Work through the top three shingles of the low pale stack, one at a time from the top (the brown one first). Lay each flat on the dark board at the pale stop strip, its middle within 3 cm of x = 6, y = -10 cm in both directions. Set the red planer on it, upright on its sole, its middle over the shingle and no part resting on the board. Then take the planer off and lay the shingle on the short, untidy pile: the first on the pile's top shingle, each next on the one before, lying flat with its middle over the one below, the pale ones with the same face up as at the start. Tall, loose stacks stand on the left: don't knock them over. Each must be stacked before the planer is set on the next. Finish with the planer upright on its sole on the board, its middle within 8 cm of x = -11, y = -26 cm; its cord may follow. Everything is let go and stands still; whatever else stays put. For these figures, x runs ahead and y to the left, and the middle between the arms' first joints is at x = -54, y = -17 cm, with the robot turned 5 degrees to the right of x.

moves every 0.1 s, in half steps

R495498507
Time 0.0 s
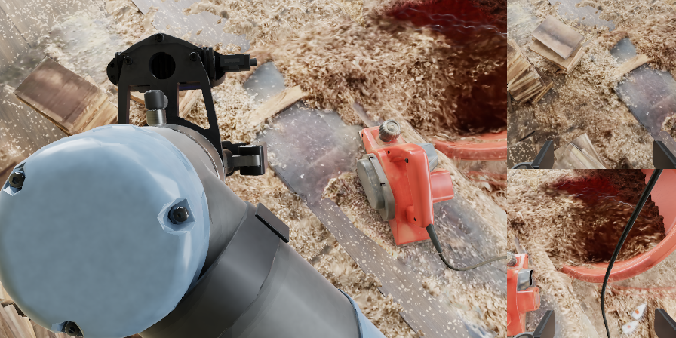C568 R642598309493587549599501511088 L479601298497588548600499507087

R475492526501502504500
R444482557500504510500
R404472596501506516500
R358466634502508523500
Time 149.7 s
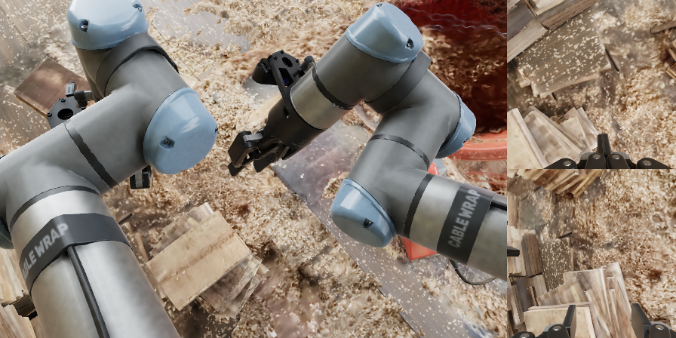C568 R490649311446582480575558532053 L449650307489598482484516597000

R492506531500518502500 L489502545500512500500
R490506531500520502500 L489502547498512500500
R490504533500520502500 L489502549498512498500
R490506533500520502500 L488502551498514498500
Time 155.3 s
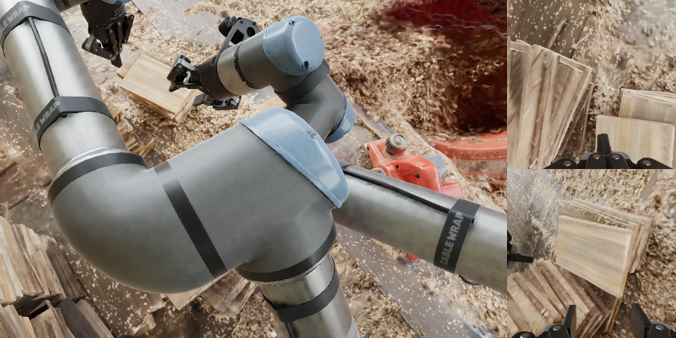C568 R459660355438575523572566481053 L423663375488598482543522588000

R483520513 L486518520498504498500
R484518511 L488518518498504498500
R486518511 L489516516
R488516510 L491514515498504498500
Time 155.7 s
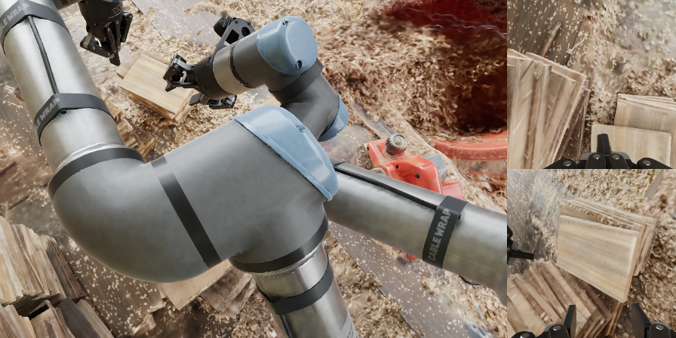C568 R457661356437575523572566482053 L421664377488598482545522587000

R490516510 L491514513
R490514508 L494512511
R492514509 L494512509
R493512507 L494512509498502498500
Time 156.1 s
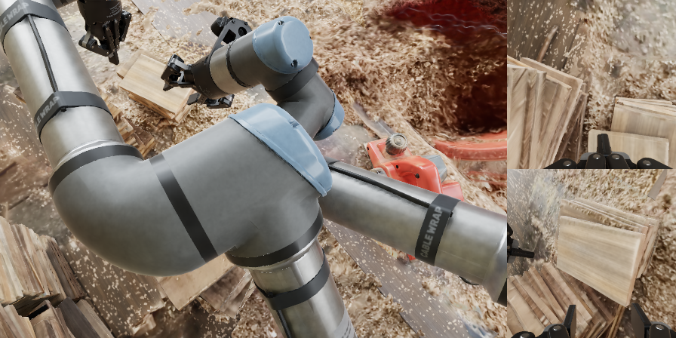C568 R456662357437575523572566482053 L420666378489598481546522586000

R493512507 L494510509
R495512505 L495510507
R495510505 L497510507
R495510505 L497510506
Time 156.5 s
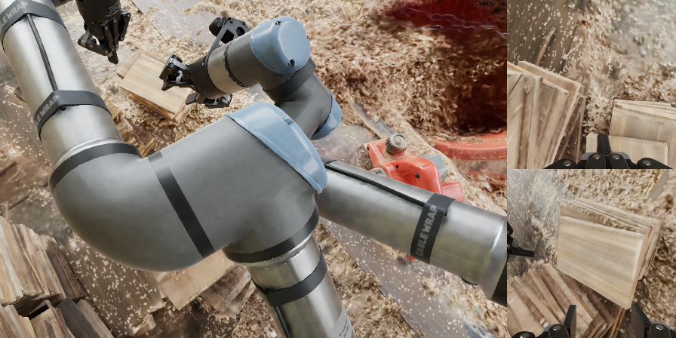C568 R455663358437575523572566482053 L420666379489598481546522586000

R495510505 L497510506498502500500
R495510505 L497508506
R495510505 L497508506
R495510505 L497508506
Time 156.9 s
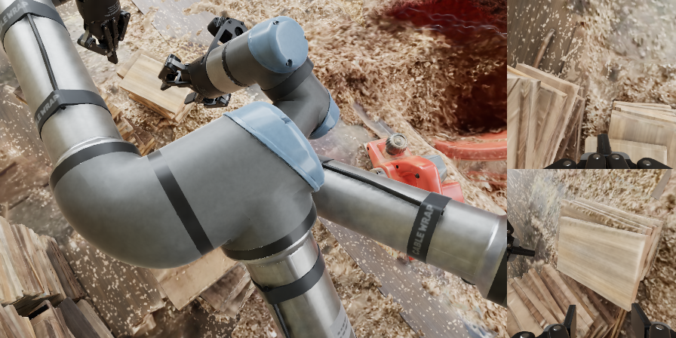C568 R454663358437575523572566482053 L419667380489598481547522586000

R497510506 L497508506
R497512506 L497508506498502498500
R497512506500498498500 L497508506
R497510504 L497508506
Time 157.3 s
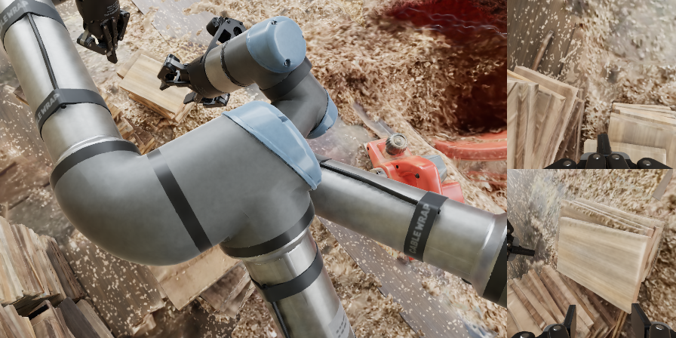C568 R454664359437575523573566482053 L419667381489597480548522585000

R497510504 L499508504
R498508502 L499506504
R500508502 L502506502
R500506502 L502504502
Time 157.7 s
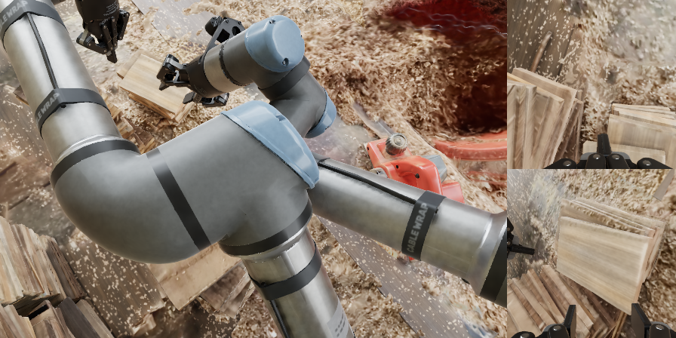C568 R453664359438575522573566483053 L418668381489597480548522585000

R500506502 L502504500
R502506500 L502504500
R502504500
hold
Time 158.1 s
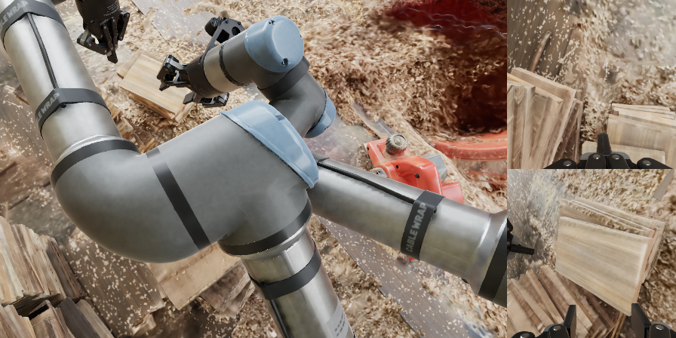C568 R454665359438575522573566483053 L418668381490597480548522585000

hold
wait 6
R500506508 L505508507
R503516515 L510516512
R504526521 L513526517
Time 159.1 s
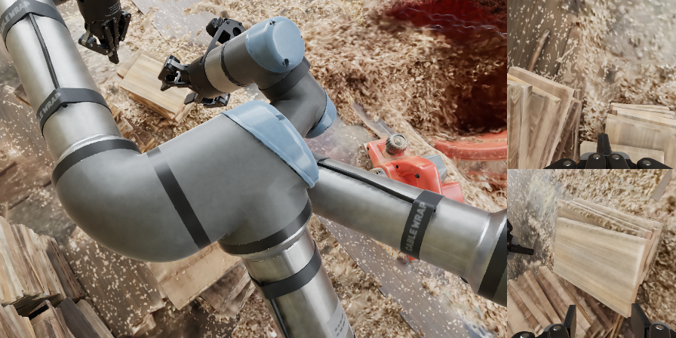C568 R454666359438575522573566483053 L419669381490597480548522585000

R504534523498500500500 L517534519
R500540520 L513538515
R499544516 L512542510
R498536510 L509534506
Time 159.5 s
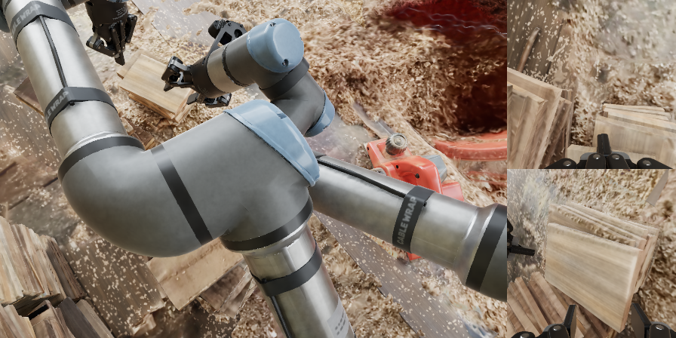C568 R454670362438575522573566482053 L421673383490597480548522585000

R497532506 L506532503
R497526504 L504528503
R498520502 L502520502
R498514502 L500514500
